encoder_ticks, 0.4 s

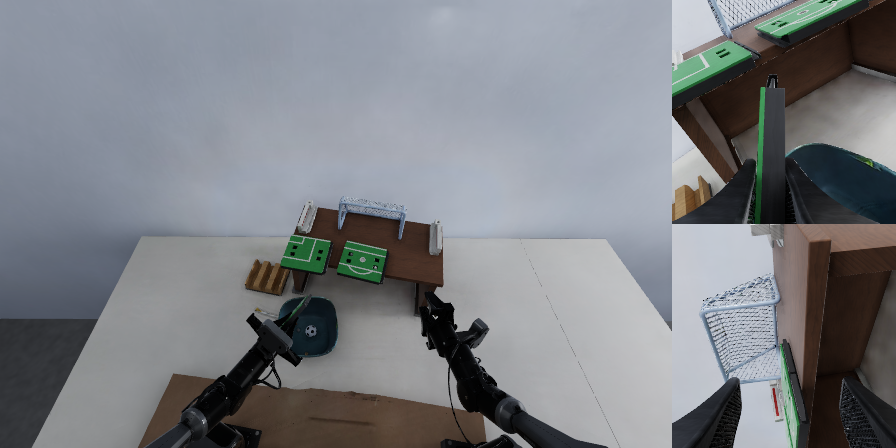R joints 23 67 -12 12 -42 88, 312 -182 243, 95 26 -16, -18 5 -98, 53. L joints -17 53 -8 4 -26 21, 263 166 203, 88 -41 -25, -48 -78 -39, 14. Camera -93 33 987, 66 4 -75, 7 -100 1
2309,2806,1910,2184,1567,3045,53,1856,2649,1953,2089,1754,2284,14

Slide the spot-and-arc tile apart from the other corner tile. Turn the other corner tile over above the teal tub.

2004,2610,1940,1894,1727,3207,54,1703,2708,1902,1950,1705,2954,0
